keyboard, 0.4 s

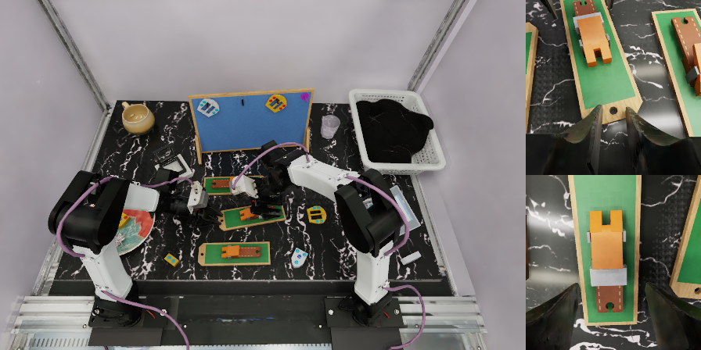R 18 847 421, -50 86 -9, -19 0 98, 66. L -118 864 390, 95 30 -6, -7 1 -100, 22. Camera 889, 2 84 54, 100 -2 0

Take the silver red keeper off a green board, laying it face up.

R> s1 x1 L> a1 f4 s1 k1 x1
